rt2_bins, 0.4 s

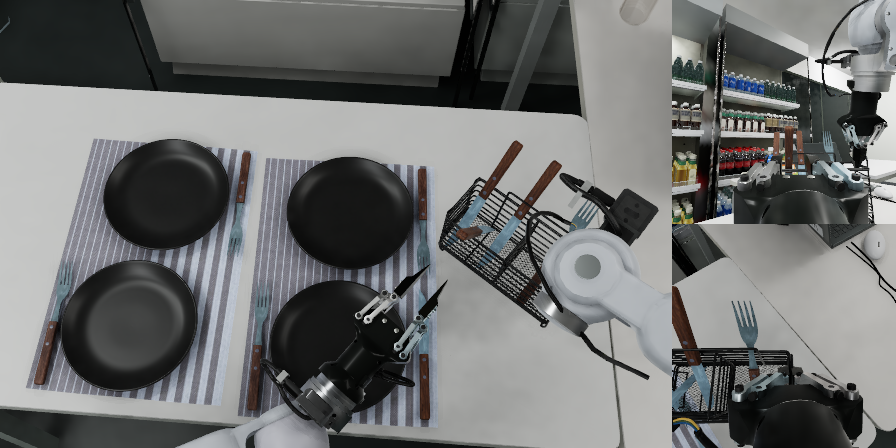R 550 -276 174, 35 -26 -90, -59 -81 0, 3. L 509 -65 208, 77 -60 23, -62 -79 0, 30. Camera 147 31 1102, 43 4 -90, 9 -100 0

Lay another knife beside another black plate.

0 128 128 128 128 128 128 255 134 124 131 124 131 131 168
